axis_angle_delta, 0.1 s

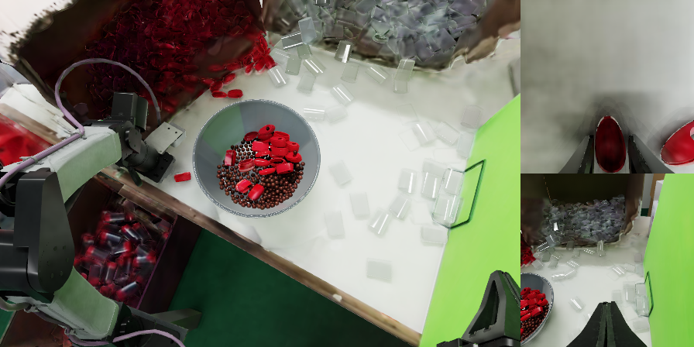R 234 -207 420, 95 0 -31, 0 -100 0, 0. L 346 316 14, 18 -7 -98, -21 -98 3, 22. Camera 153 1 752, 32 12 -94, 33 -94 -1

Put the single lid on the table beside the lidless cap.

right position: 0.0 0.0 0.0
left position: 0.4 0.6 0.5; rotation: 0.41 -0.91 0.01 1.9; gripper: 3.2
